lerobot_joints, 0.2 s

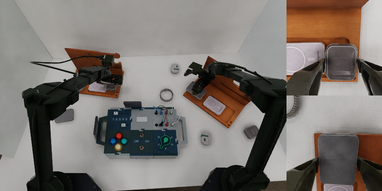R joints 2 30 11 11 42 -55, 442 -273 51, 8 13 -99, 73 -68 -3, 62. L joints -13 37 4 -1 31 -6, 492 167 51, 27 -5 -96, -17 -99 0, 51. Camera -3 -1 871, 46 0 -89, -3 -100 -2
{"right_j1.pos": 1.8, "right_j2.pos": 30.1, "right_j3.pos": 11.3, "right_j4.pos": 11.5, "right_j5.pos": 42.0, "right_j6.pos": -54.7, "right_grip.pos": 91, "left_j1.pos": -13.3, "left_j2.pos": 37.2, "left_j3.pos": 4.1, "left_j4.pos": -1.4, "left_j5.pos": 31.4, "left_j6.pos": -6.0, "left_grip.pos": 74}

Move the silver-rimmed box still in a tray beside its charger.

{"right_j1.pos": 1.3, "right_j2.pos": 32.1, "right_j3.pos": 11.4, "right_j4.pos": 11.4, "right_j5.pos": 42.3, "right_j6.pos": -54.9, "right_grip.pos": 73, "left_j1.pos": -13.4, "left_j2.pos": 37.3, "left_j3.pos": 4.4, "left_j4.pos": -1.3, "left_j5.pos": 31.2, "left_j6.pos": -6.0, "left_grip.pos": 57}
